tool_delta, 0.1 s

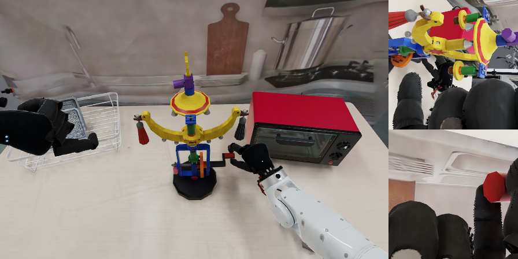R 105 594 440, -78 54 31, 0 50 -86, 14, tips 1 -142 190, 5 -167 184, -4 -127 90, 6 -125 86, 10 -127 69. L -250 305 298, 4 65 76, 100 4 -9, 50, tips -41 127 192, -32 185 187, -11 134 94, -1 132 80, 10 126 67. Camera 697, -2 72 69, 100 3 0

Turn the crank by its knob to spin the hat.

R501503501500500500486m500500500r500500500 L500500500500500500502t500500500i500500500r500500500
